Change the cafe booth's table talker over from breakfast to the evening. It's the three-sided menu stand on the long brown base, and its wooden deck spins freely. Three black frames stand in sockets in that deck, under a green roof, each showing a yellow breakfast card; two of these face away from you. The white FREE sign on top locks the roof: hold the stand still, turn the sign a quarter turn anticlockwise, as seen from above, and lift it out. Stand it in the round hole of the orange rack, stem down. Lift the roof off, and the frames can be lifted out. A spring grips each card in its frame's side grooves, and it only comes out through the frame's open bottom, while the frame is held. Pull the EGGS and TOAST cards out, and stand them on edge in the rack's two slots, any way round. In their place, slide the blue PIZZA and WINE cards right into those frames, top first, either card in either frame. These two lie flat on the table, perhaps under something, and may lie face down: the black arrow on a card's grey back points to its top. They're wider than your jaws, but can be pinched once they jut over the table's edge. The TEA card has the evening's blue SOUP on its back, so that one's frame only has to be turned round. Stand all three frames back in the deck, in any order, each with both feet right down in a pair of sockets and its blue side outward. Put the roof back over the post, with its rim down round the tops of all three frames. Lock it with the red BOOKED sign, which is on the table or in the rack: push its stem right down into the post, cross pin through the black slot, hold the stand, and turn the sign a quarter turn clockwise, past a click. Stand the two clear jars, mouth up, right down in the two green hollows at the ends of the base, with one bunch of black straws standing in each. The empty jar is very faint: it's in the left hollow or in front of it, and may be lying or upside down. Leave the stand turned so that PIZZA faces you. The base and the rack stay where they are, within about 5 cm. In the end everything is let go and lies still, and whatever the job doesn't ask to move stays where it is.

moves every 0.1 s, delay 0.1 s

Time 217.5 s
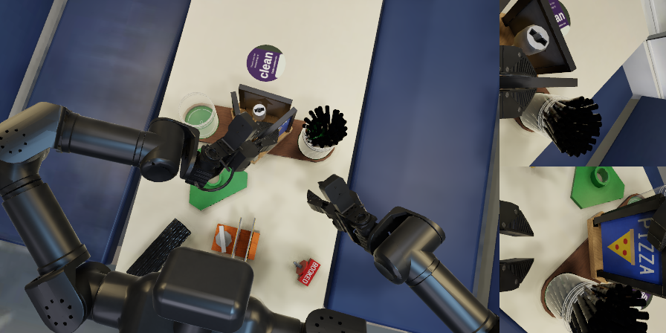C580 R545782282468585542580500560029e609706189 L516763318554568548566500425014e396696294

L501502504
L500502502
hold
hold
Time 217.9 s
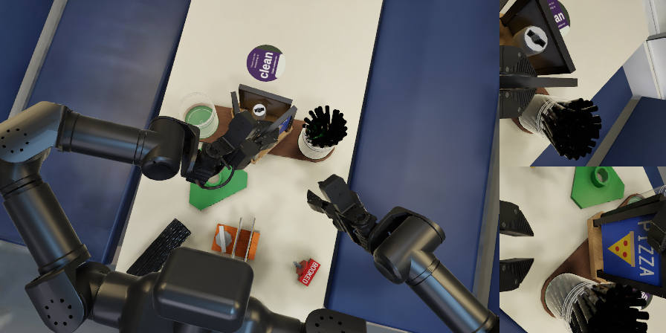C580 R545782282468585542580500560029e609706189 L517764319554568549566500425014e396697295

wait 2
L500501500500499500506
hold
L501503499
L500504499
L500505499
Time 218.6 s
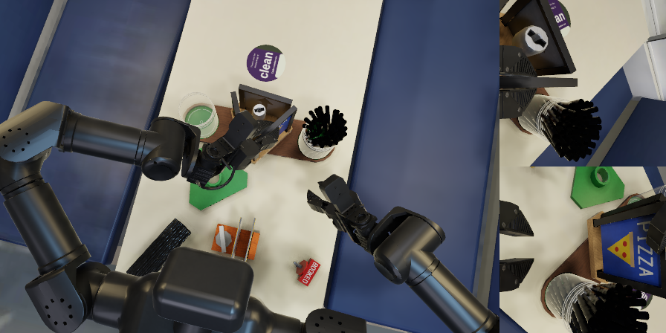C580 R545782282468585542580500560029e609706189 L517765319554568549567500426014e396697295

L500505499
L500505498
L499505498
L499504498
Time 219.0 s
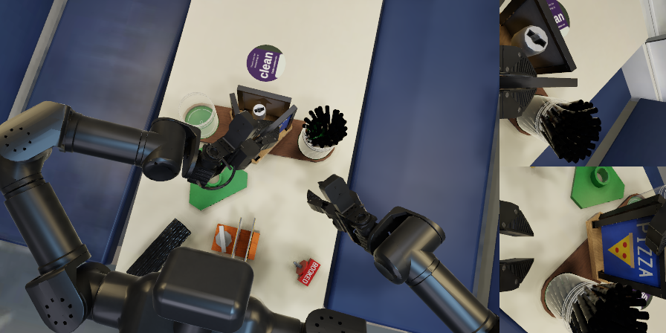C580 R545782282468585542580500560029e609706189 L517765320554568550567500426014e397698295

L499504497
L499504497
L499504497
L499504497
L499504497
L499504498
L499504498
L499501498499500501490
L498498497
L498499498499497501490
